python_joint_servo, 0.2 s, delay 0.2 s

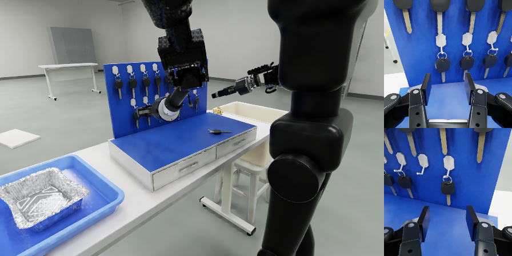R joints 18 -40 25 97 -121 -18 -27, 408 -165 195, 88 27 -38, 25 -96 -8, 48. L joints -36 39 0 -88 -64 -34 -39, 429 206 200, 95 -20 -23, -20 -98 0, 48. Camera -186 624 410, 64 -67 -36, -72 -69 0
right.servo_j([0.310, -0.703, 0.428, 1.701, -2.107, -0.318, -0.474])
right.gripper.move(0.048)
left.servo_j([-0.632, 0.677, 0.007, -1.539, -1.112, -0.597, -0.678])
left.gripper.move(0.048)

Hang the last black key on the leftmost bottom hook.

finish()
